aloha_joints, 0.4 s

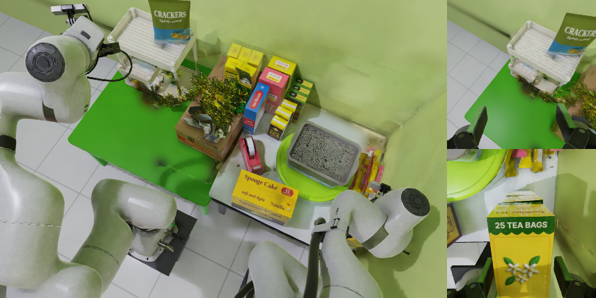R joints -14 -43 -18 -165 -15 123 -18, 261 -412 210, 0 -1 -100, 1 -100 1, 80. L joints 10 -62 19 -144 29 127 -16, 317 509 543, 58 40 -71, 57 -82 1, 91. Camera -68 -78 1239, 35 17 -92, 43 -90 0
[0.175, -1.077, 0.326, -2.512, 0.506, 2.223, -0.277, 1.00, -0.248, -0.749, -0.318, -2.882, -0.262, 2.144, -0.321, 0.88]

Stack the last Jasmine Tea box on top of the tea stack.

[0.175, -1.077, 0.326, -2.512, 0.506, 2.223, -0.277, 1.00, -0.227, -0.837, -0.279, -2.765, -0.214, 1.958, -0.318, 0.99]
